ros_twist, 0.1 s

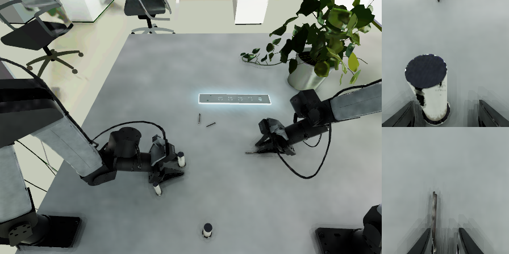R 272 -209 17, -3 73 -68, 100 9 5, 23. L 200 58 17, 18 -87 -45, -98 -21 1, 53. Camera -80 -10 565, 62 5 -78, 5 -100 -3

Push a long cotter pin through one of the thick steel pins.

right_twist: {linear: {x: -0.008, y: -0.002, z: -0.010}, angular: {x: -0.01, y: 0.02, z: 0.01}}
right_gripper: {position: 0.022}
left_twist: {linear: {x: -0.003, y: 0.002, z: -0.004}, angular: {x: 0.00, y: 0.00, z: 0.00}}
left_gripper: {position: 0.052}
